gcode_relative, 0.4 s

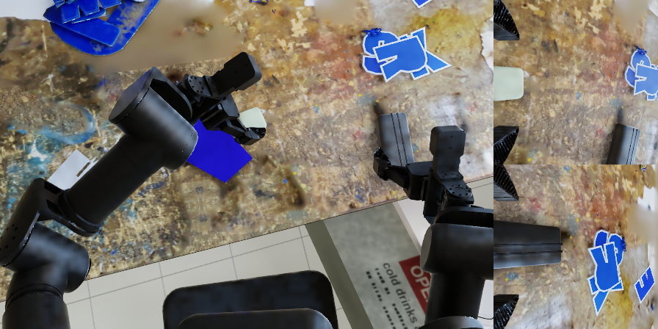R 378 -371 62, 67 -4 -74, -6 -100 -1, 105. L 498 -69 87, 15 -56 -82, -97 -26 0, 99. Camera 157 -8 1046, 23 -3 -97, -14 -99 0

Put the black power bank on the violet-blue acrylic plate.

T1 G91 G1 X-0.8 Y0.9 Z-1.4 A-0.2 B0.4 C-0.1 S104.3
T2 G91 G1 X0.0 Y0.0 Z0.0 A0.0 B0.0 C0.0 S97.6
